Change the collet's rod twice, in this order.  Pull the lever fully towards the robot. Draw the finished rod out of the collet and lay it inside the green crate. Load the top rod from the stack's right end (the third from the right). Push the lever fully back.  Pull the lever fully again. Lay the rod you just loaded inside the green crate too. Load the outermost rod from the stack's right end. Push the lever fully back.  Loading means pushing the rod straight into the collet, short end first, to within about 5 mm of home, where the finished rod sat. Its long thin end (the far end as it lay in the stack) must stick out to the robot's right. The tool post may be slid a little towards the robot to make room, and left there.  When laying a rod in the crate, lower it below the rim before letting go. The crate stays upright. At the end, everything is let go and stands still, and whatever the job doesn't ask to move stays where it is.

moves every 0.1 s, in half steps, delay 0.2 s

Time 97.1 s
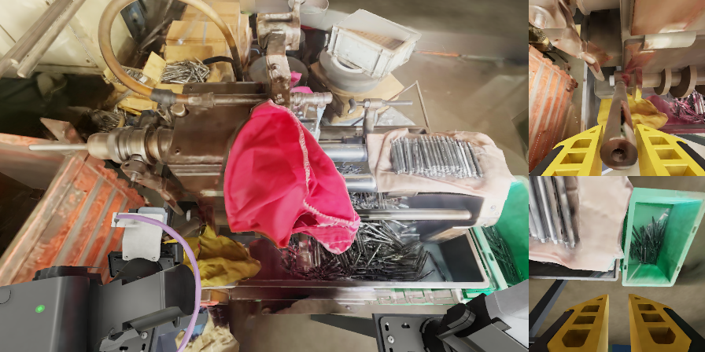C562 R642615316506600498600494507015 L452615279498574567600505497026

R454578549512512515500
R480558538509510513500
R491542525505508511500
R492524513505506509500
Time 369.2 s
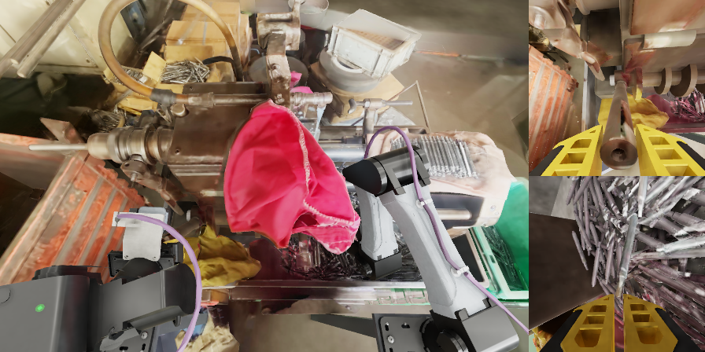C562 R541692308460575552568563462004 L452615279498575566600506496026

R524486535517514490500
R524486535517514490500
R524486535515514490500
R524486535515514492500
R524486535515514492500
R522486535515514492500
R524486535515514492500
R524486535515516492500
R522486535515516492500
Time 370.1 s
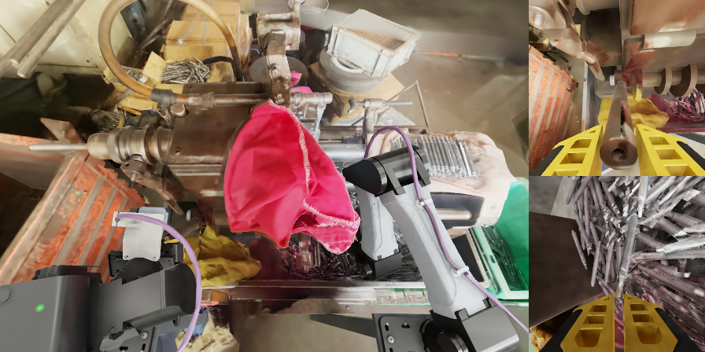C562 R541692308460575552569562463004 L452615279498575566600506496026

R524486535515516492500
R524486535515516492500
R500500500500500500500
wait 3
R503498508504502498500
R505494513506504497500
R507494513509502495500
R508492515511502493500
R508492515511502493500
R510490515511502493500
R510490515511502493500
R510490517513502493500
R510488517513502491500
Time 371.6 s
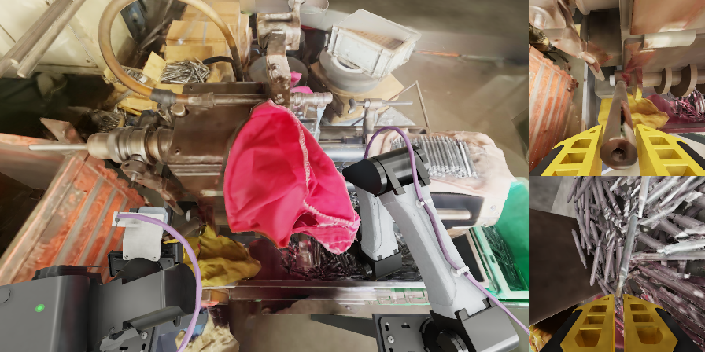C562 R541692308460575552570562465004 L452615279498575566600506496026

R512488517513502491500
R512488517513502491500
R512486517513504491500
R514486518513504491500
